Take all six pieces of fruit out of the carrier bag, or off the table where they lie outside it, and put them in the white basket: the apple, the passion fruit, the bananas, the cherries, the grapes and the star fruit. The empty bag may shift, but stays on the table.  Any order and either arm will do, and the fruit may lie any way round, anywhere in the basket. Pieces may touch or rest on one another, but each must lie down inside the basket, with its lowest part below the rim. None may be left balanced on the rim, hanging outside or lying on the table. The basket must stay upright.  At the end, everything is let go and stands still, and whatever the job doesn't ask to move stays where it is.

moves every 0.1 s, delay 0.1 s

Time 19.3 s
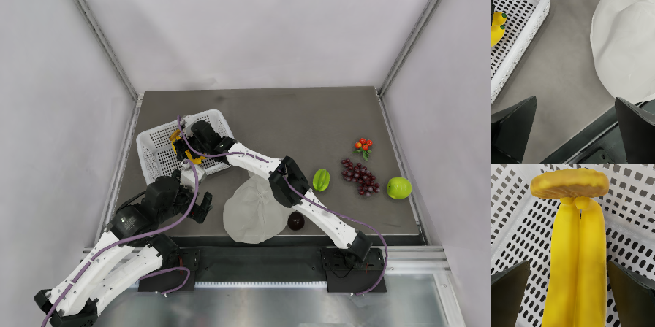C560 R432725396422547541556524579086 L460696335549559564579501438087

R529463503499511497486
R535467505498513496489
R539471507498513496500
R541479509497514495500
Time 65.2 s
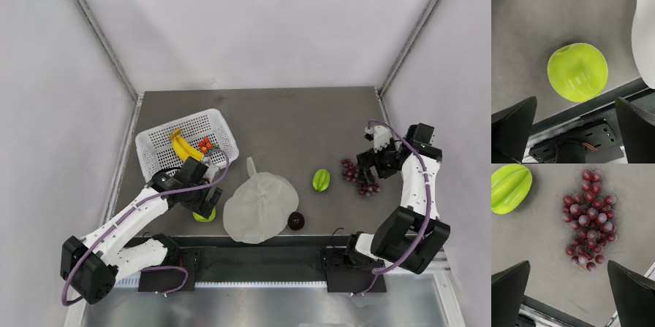C560 R598706360472582549588502547086 L455718334518594531586500449087

R516502507504503502500
R512502507504502502500
R509502506504502502500
R510503506503502503500
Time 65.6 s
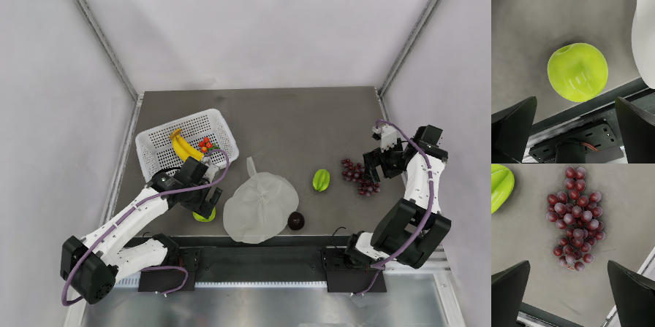C560 R603708361474581552590501543086 L455718334518594531586500449087

R509504505503502503500
R507504504502502503500
R506503504503502502500
R506503503503502502500
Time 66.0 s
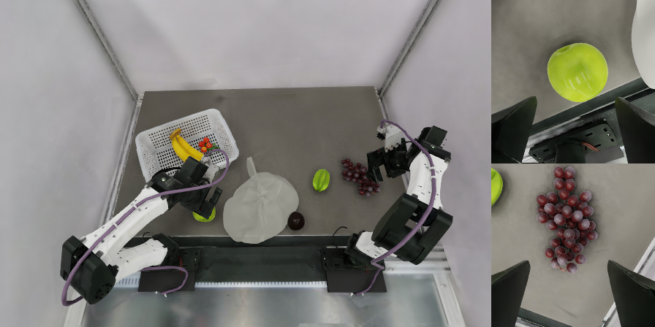C560 R607709363475580554591501540086 L455718334518594531586500449087

R506504502502502502500
R503505501501501503500
R500505499501501503500
R498503499501500503500
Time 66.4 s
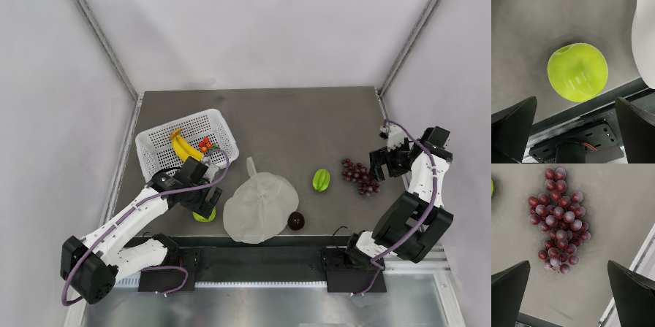C560 R609709364477580556592499539086 L455718334518594531586500449087

R497502498501500503500
R497501498501500503500
R497501498501500503500
R497501498
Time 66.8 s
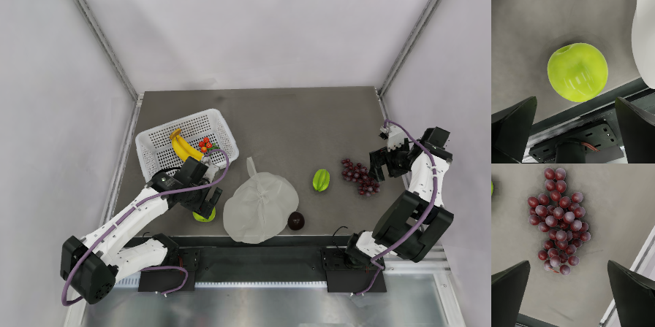C560 R609710364476579556592500538086 L455718334518594531586500449087

R498501499
hold
hold
hold
